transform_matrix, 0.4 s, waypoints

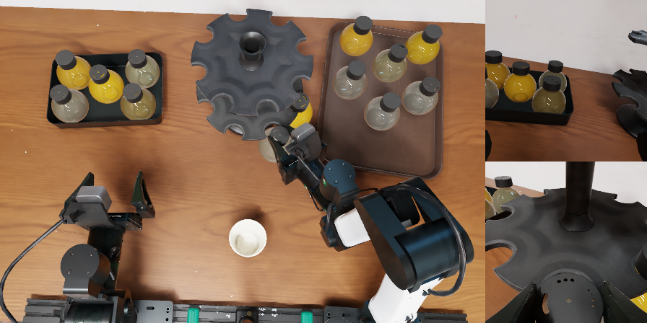R 373 -56 113, 80 57 -17, 58 -82 0, 41. L 243 252 193, 100 1 -8, 2 -99 16, 93. Camera 37 26 905, 33 0 -94, 3 -100 2
right matrix: 0.140 0.577 0.805 0.373 0.096 -0.817 0.569 -0.056 0.986 -0.002 -0.170 0.113; gripper: 0.041
left matrix: 0.078 0.021 0.997 0.243 0.161 -0.987 0.008 0.252 0.984 0.160 -0.080 0.193; gripper: 0.093

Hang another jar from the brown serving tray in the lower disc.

right matrix: 0.132 0.579 0.805 0.385 0.098 -0.816 0.570 -0.048 0.986 0.003 -0.164 0.113; gripper: 0.035
left matrix: 0.077 0.021 0.997 0.243 0.161 -0.987 0.008 0.252 0.984 0.160 -0.080 0.193
